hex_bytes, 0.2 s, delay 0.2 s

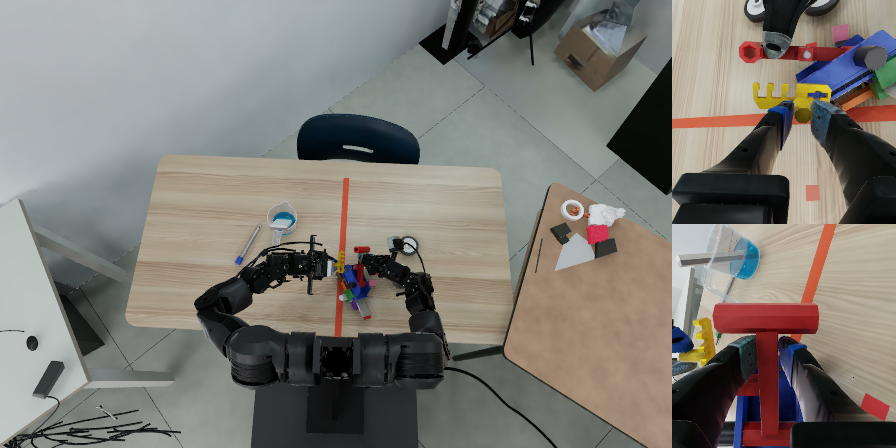R 72 1240 352, -75 43 51, 60 76 24, 14. L -16 1205 318, 78 60 17, -6 34 -94, 11. Camera 1324, -1 94 35, 100 1 0

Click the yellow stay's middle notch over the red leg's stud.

800800800800800800FFF800800800800800800FFF
